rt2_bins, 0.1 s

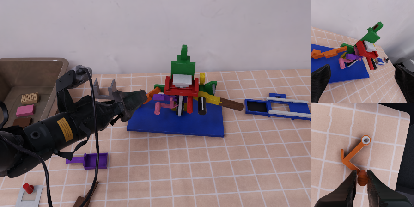R 117 -477 30, 6 -33 -94, -98 -21 1, 13. L 383 86 159, 67 -71 -22, -42 -61 67, 100. Camera 14 18 543, 68 2 -73, -1 -100 -3

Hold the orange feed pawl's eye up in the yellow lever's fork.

0 138 126 136 122 127 143 255 128 128 128 128 128 128 0
